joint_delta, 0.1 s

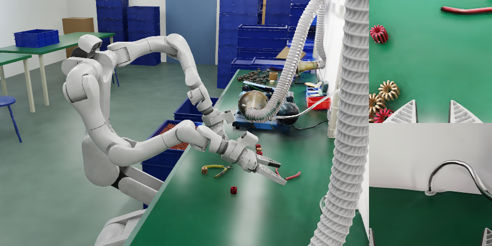R joints -67 0 0 -102 1 -54 1, 518 -219 134, 91 3 -42, 2 -100 -2, 119. L joints -21 36 131 -109 -146 -1 51, 348 111 58, 50 0 -86, 0 -100 0, 36. Base. Camera 279 -1521 805, -10 93 -34, 99 10 0

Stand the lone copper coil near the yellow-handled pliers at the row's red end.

L478468532451469434504501 B500500500
